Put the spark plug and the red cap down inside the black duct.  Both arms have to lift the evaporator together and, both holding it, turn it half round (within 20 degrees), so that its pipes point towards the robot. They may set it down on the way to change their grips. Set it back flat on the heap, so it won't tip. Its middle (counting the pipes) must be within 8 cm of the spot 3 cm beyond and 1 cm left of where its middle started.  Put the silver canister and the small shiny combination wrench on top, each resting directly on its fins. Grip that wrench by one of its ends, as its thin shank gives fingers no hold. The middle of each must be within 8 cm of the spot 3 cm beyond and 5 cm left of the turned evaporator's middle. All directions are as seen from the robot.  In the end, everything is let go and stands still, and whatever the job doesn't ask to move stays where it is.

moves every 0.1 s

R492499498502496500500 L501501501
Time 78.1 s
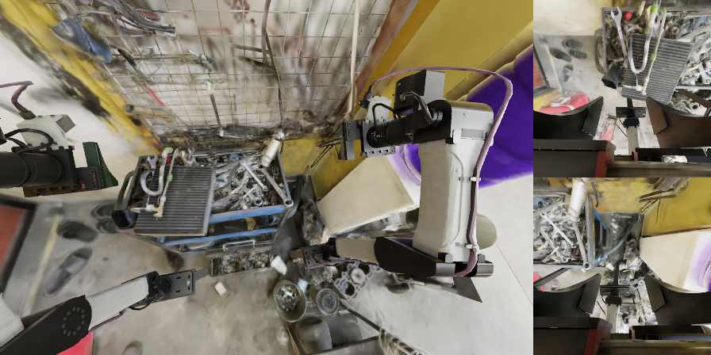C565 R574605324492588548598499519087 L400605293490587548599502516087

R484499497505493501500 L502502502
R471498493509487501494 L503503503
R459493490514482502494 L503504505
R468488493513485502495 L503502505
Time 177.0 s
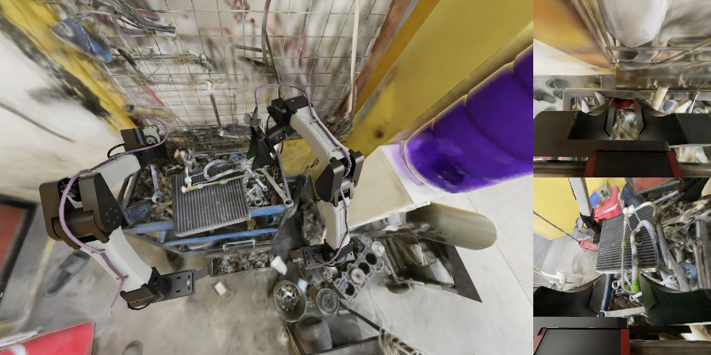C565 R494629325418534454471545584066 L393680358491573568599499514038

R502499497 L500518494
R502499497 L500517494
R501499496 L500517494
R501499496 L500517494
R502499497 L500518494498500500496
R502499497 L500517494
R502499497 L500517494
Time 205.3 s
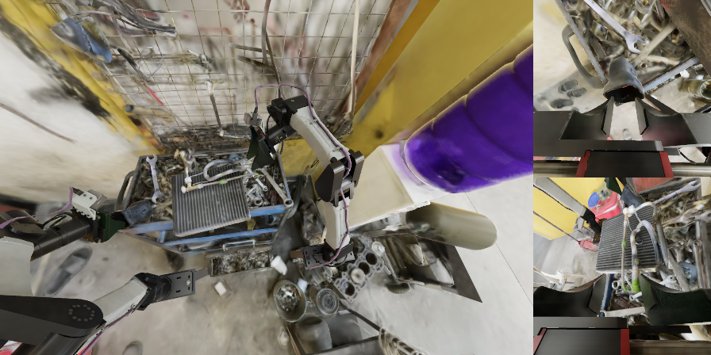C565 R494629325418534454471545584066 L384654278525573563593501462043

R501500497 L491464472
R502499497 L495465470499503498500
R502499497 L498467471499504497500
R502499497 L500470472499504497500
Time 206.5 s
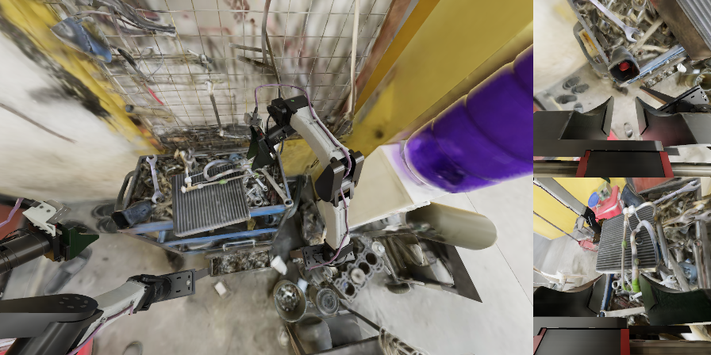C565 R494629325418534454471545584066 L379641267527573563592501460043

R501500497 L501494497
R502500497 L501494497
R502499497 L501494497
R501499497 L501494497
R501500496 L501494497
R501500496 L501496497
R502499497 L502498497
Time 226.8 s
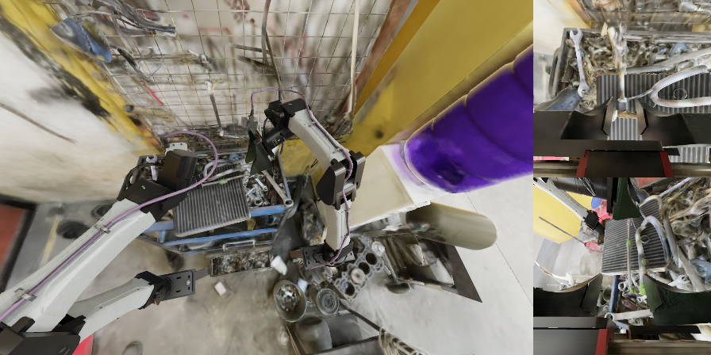C565 R493630321419534452475553581081 L440643314475569568596509526043

R495500510507500504500
R496499509507500504500
R496499509507500504500
R495499509506500504500
R496499509506500504500
R496499509506500504500
R496499509506500504500
R496499509506500504500
R495499509506500504500
R495499509506500504500
R496499508506500504500
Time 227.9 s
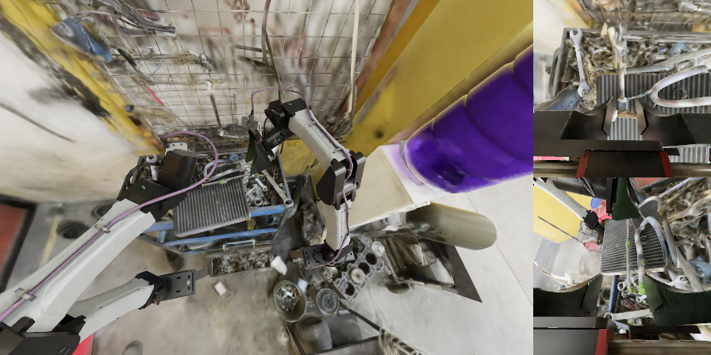C565 R493630321419534453474552581081 L440643314475569568596509526043

R496499507506500503500
R496499507505500503500
R496499507505500503500
R496499507505500503500
R494502510506500504500
R491506513507500504500
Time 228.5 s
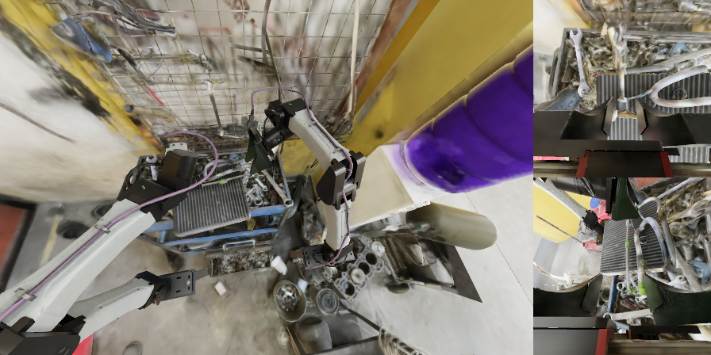C565 R493630322419534453474551582081 L440643314475569568596509526043

R489510513508500505500
R487514513508501505500
R488517508506501504500
R489517503504500503500
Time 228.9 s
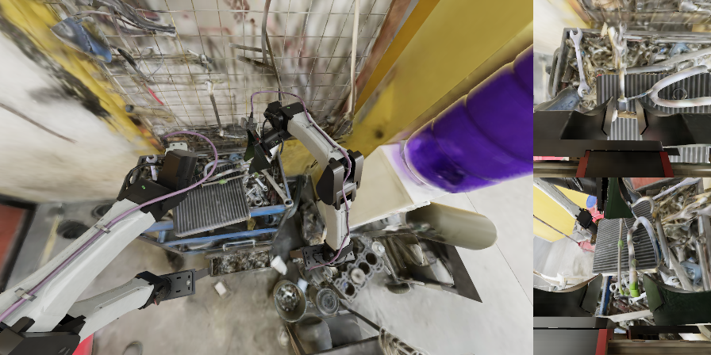C565 R491635324418535455474548584081 L440643314475569568596509526043

R490511501505500503500
R490507500506500504500
R490506496505500503500
R489503494505499504500
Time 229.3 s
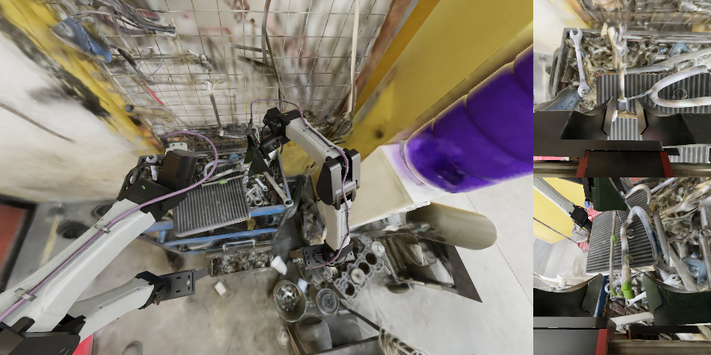C565 R490642325417534455475549583081 L440643314475569568596509526043

R489497493507499504495
R489494493507499504495
R490493493507499504500
R491494494507499504500
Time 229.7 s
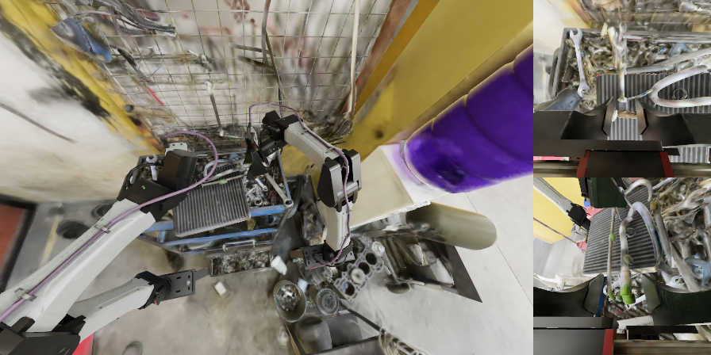C565 R489644323417534455475548584076 L440643314475569568596509526043

R491496494506499504500
R491496493506499504500
R491493494506499504500
R492490495506499504500
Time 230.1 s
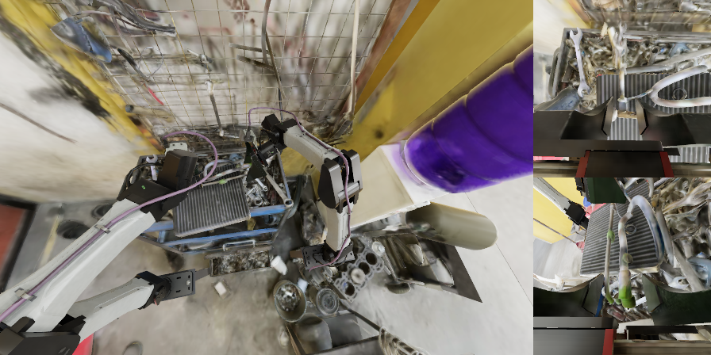C565 R489647322417534456475548584076 L440643314475569568596509526043

R492487497506499504500
R493487497506499504500
R494487496506499503500
R494487496505499503500
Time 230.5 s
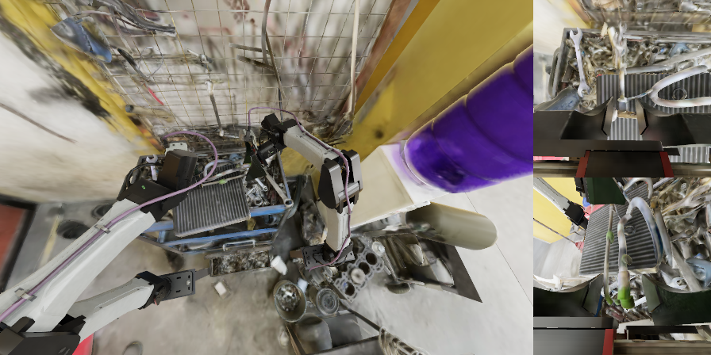C565 R488647323417534456475548584076 L440643314475569568596509526043

R494487495505499503500
R494487495505499503500
R494487495505499503500
R494488495505499503500
R494488495505499503500
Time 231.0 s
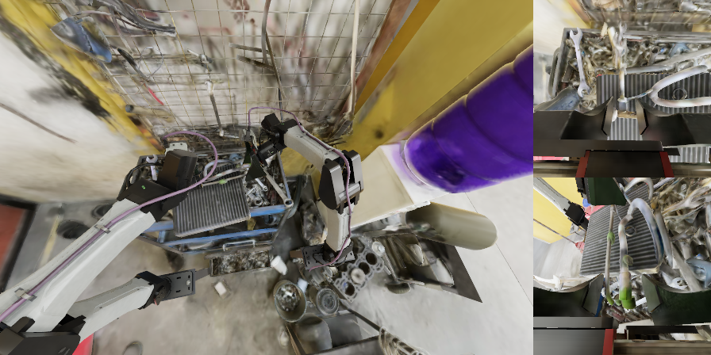C565 R488646322417534456475547585076 L440643314475569568596509526043

R495489497505499503500
R496492498504499502500
R496494498504499502500
R496494498503499502500
R496494498503499502500
R496494498503499502500
R496494498503499502500
R496494498503499502500
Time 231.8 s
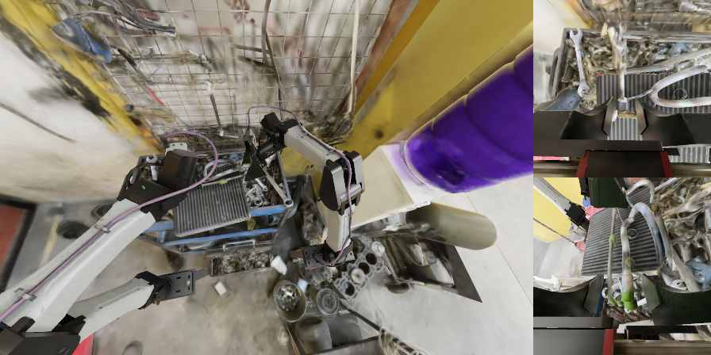C565 R488645322417534456474546585076 L440643314475569568596509526043

R497494499503499502500
R498495499503500502500
R499497500
hold
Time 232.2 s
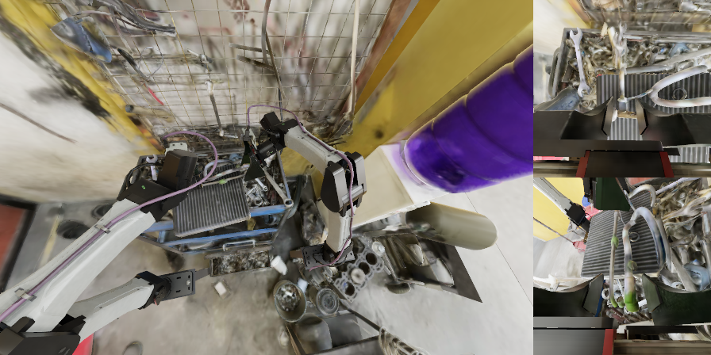C565 R487644321416534457473543586076 L440643314475569568596509526043

hold
hold
hold
hold
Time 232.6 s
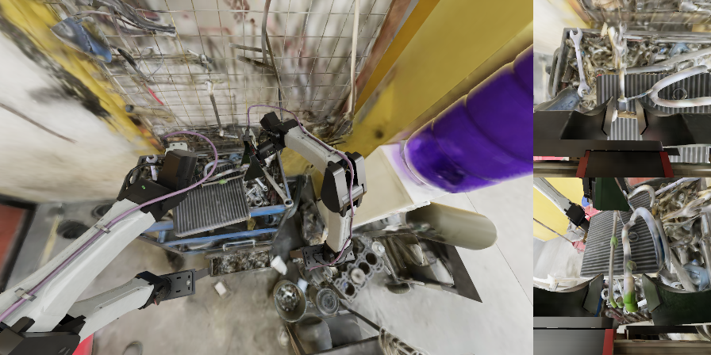C565 R487644322416534457473543586076 L440643314475569568596509526043

hold
hold
hold
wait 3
R501503499500500500489
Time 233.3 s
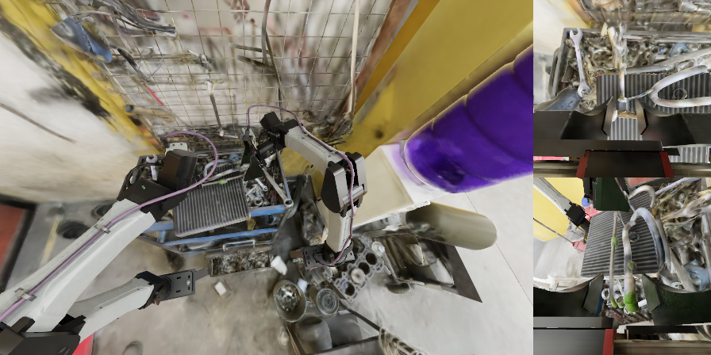C565 R487644321416534457473543586074 L440643314475569568596509526043

R502505498500500500489
R502505498500500500493
R501503500
hold
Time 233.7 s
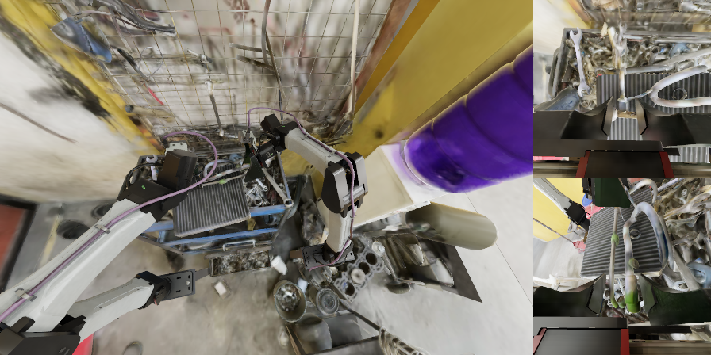C565 R488645320416534457473544586066 L440643314475569568596509526043

R500500501501500500460 L500500500500500500460
R500500501501500500460 L500500500500500500460
R500500501501500500460 L500500500500500500476
R500500502500500500460 L501500500500500499481
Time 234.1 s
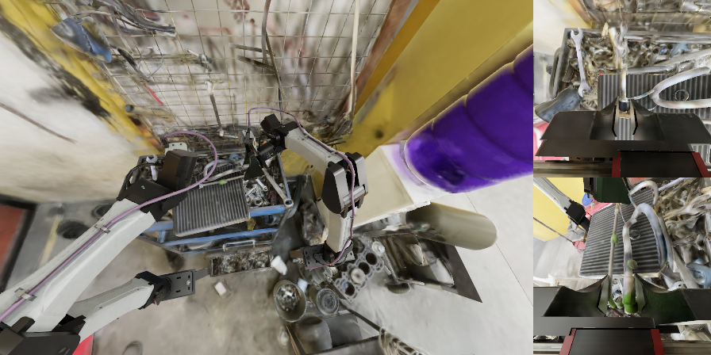C565 R488645320416534457473543586046 L439643314475569568596510526020

R500500502500500500460 L501500500500500499481
R500500502500500500460 L501500500500500500481
R500500503
R500500503
R500500502
R500500502
R500500502
R500500503
R500500503
R500500502
R500500502
R500500502
R500500502
R500500503
R500500503
R500500502
R500500503
R500500503
R500500503
R500500503
R500500503
R500500503
R500500503
R500500503
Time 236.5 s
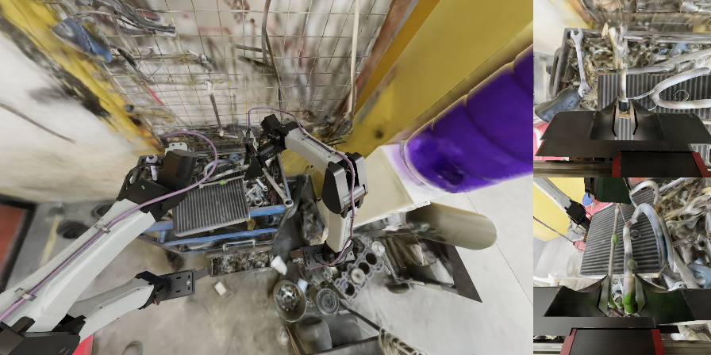C565 R488645320417534456473543586045 L440643315475569568596510526020

R499500503
R499500503
R499500503
R499491500499500501490 L501485504504500499490
R500483497498500503490 L501470509509499498490
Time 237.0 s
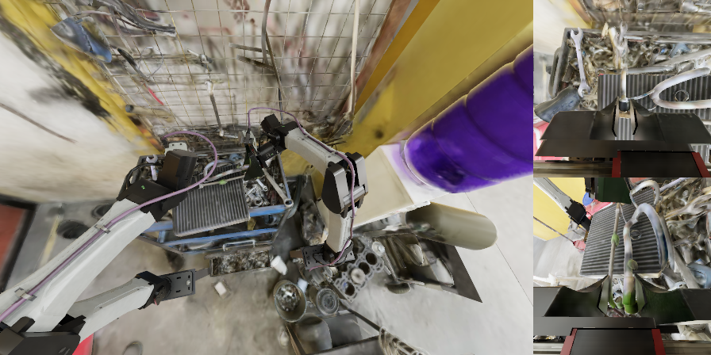C565 R488645320417534456472544586045 L440643314475569568596509526020

R500472495496500504490 L502448513515498496490
R500461493493501504490 L502427517520498495490
R499463494493501504490 L502429518520499495490
R500459494493501505490 L503425517521499495490
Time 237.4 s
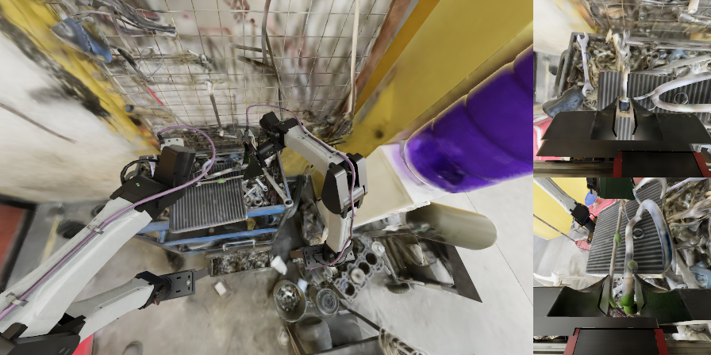C565 R487641319418534455471545585043 L439637316472567569595510529019

R501457494494501505490 L505425514520500494490
R501455494494502505490 L504427510518501494490
R502456494494502505490 L504429509517502494490
R502464492494504504490 L504436512517505494490
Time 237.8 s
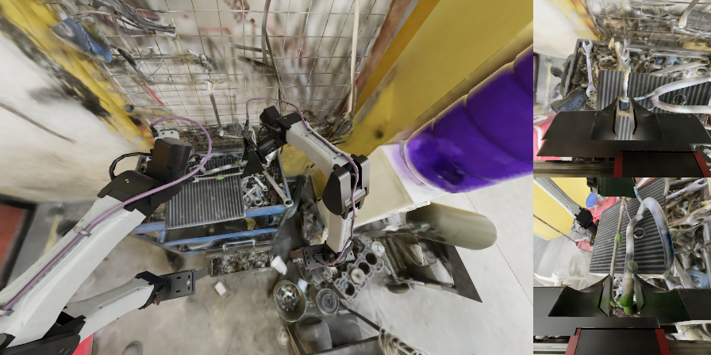C565 R487635319417533455471544585042 L439630316472565570595509530019

R501469491494507504490 L503441515517508495490
R499475488494511504490 L502444521517514496490
R497479487495515504490 L501444526518518498490
R492480489498519505490 L500441533520523499490
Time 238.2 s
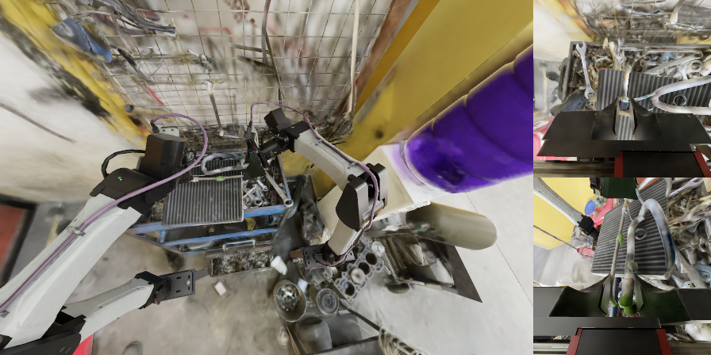C565 R488632314413533462481548586041 L440630318481568571598506520019

R488480494501522505490 L497437538522526501490
R485480497502525506490 L497436541523528502490
R487481504503520506490 L499436536524522503490
R487481506503521506490 L501436537524523504490
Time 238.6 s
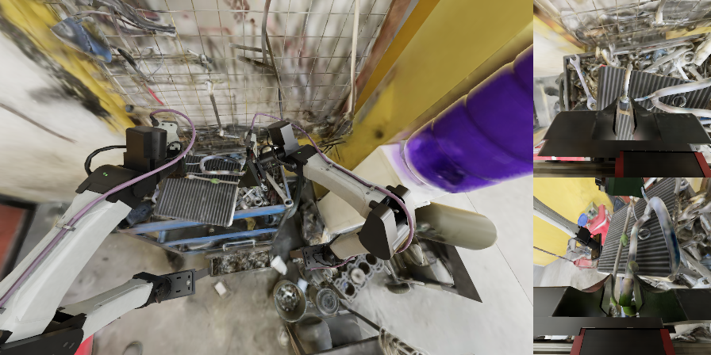C565 R485631307408532476494549587039 L438629322495568573600505501018

R486480507505524506490 L503437538524525504490
R484480505506529507490 L504439539523529504490
R483477503506532508490 L505440538523532504490
R482474506507533509490 L506438538524533505490
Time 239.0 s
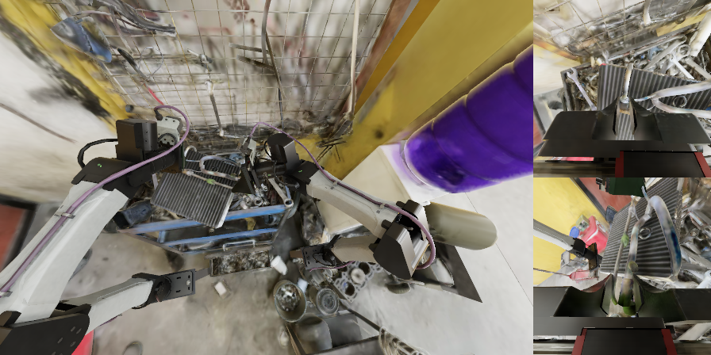C565 R481631303406534495513548587038 L438629327510569572598505482018

R480471507507534511490 L507437537525534505490
R480467507507534512490 L508438535525534505490
R479465506506535514490 L510440531525534505490
R479463506505535515490 L511443528524535504490
